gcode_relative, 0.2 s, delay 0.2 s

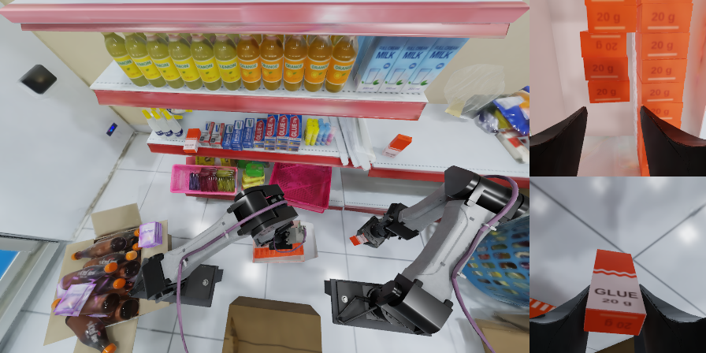R 210 -393 126, 8 -5 -100, -73 -68 -3, 41. L 169 -14 128, 4 -45 -89, -99 -11 1, 50. Camera 58 4 976, 45 8 -89, 10 -99 -4

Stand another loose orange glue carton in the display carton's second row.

T1 G91 G1 X-5.0 Y9.9 Z21.8 A7.8 B-0.1 C-1.9 S35.3
T2 G91 G1 X1.4 Y-17.9 Z32.6 A-6.7 B-0.8 C-3.6 S72.0
